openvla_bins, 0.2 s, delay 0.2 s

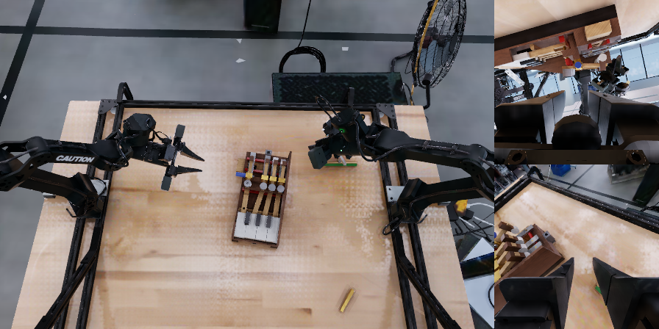R 202 -57 1065, -55 -5 83, 73 -51 45, 27. L -132 1 992, 94 25 23, 21 -96 18, 23. Camera 1040, 2 -42 -91

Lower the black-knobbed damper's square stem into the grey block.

150 134 120 109 163 156 85 111 135 120 129 125 131 70
